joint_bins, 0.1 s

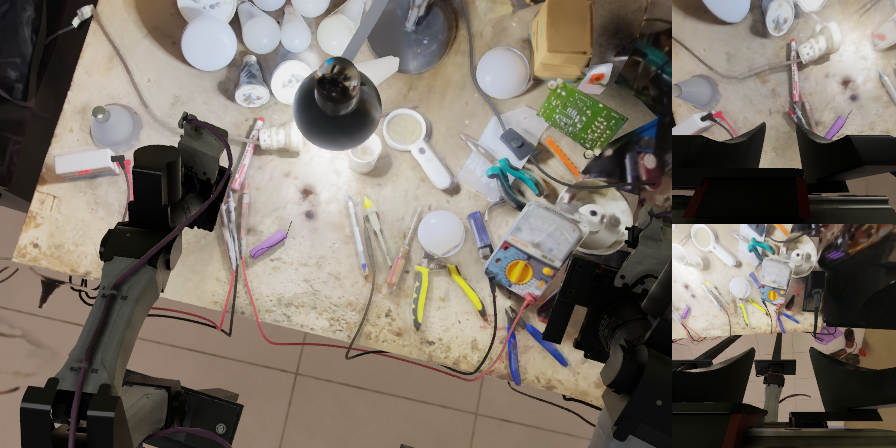R joints -11 84 109 -87 -5 -10, 271 -271 316, 47 0 -88, 1 -100 0, 87. L joints 10 77 44 -15 8 14, 332 275 92, 67 -2 -74, -10 -99 -7, 48. Camera 122 0 1154, 20 6 -98, 29 -96 0

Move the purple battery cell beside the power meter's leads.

128 128 128 128 128 128 255 118 130 129 122 133 136 105
